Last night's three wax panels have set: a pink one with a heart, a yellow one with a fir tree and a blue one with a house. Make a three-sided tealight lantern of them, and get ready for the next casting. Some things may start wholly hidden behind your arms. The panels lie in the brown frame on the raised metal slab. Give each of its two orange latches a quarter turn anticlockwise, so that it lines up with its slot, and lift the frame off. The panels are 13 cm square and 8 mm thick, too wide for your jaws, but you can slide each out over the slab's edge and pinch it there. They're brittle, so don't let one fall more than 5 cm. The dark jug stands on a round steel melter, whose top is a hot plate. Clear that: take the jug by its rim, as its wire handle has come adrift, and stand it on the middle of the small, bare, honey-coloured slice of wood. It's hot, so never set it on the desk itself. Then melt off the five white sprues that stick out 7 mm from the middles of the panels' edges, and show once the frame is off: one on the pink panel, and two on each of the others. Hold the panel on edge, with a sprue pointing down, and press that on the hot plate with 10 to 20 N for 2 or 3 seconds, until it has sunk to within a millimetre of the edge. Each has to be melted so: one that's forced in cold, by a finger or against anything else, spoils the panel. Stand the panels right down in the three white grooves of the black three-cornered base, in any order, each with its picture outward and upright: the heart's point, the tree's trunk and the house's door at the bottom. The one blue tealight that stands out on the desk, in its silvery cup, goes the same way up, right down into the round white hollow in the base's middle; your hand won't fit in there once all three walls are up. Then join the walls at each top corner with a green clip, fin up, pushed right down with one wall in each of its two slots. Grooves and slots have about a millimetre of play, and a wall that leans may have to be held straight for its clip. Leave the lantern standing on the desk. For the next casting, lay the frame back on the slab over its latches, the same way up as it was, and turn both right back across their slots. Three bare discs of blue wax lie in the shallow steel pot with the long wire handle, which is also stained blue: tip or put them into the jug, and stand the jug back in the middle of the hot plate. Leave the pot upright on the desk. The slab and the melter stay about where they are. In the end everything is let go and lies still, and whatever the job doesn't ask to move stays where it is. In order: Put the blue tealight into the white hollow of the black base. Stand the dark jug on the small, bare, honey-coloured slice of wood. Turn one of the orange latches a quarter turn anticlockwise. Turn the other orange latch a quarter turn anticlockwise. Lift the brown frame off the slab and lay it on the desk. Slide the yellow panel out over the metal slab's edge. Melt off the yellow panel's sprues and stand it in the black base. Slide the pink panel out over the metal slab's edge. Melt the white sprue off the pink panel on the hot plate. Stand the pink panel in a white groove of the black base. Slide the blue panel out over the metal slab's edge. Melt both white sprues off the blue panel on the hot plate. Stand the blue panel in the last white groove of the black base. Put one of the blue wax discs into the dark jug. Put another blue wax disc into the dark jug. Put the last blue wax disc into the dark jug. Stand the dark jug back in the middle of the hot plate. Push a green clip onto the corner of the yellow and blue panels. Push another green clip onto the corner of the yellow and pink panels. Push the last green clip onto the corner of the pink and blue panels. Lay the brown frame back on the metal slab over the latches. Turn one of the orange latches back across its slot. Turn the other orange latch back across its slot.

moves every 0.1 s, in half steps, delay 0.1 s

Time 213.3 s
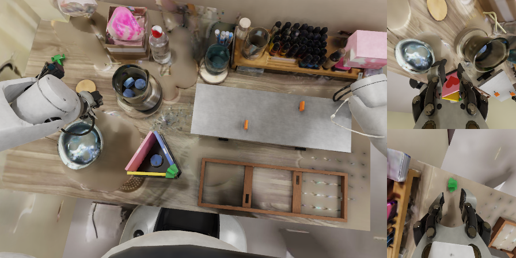C580 R639714302549587511523499403038e608615230 L429687302501595531581481556023e382576245

Re494480511 L402566573539514533500
Re492476514 L403574569537514532500
R507492503 L403580567537512532500
R503494504 L403580567537512532500
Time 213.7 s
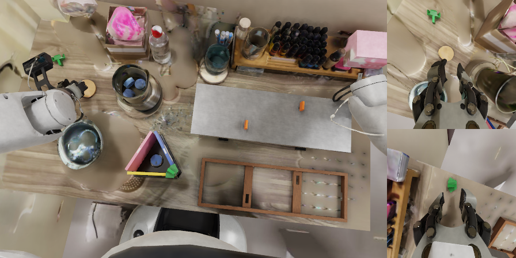C580 R639714302549587511523499403038e607613231 L410699320486579559590485541023e385584253

L405580567537514532500e526602540
L405578569537514532500e528618529
Re490480512 L422566551527510525500
Re488478514 L440554540522508520500
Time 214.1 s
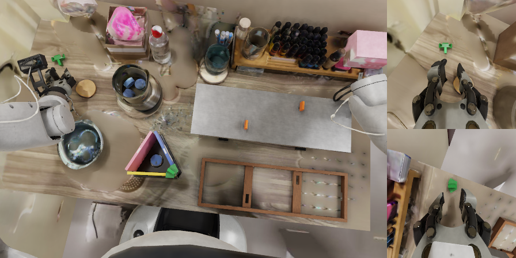C580 R639714302548587511523500403038e606612232 L391713335478556580595495530023e391602260

R504494501 L470528522512506512500
L490514502
hold
hold
